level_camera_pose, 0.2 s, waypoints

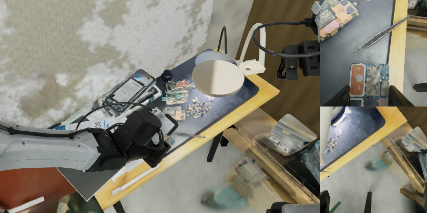R 313 354 378, 0 88 48, 100 -1 2, 98. L 5 601 343, 49 71 51, 70 3 -71, 41. Camera 658, 0 78 62, 100 0 0
R578588344500588548600499502098 L501650336549571551570503429041

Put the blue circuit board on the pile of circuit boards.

L501648337548569554572505431000
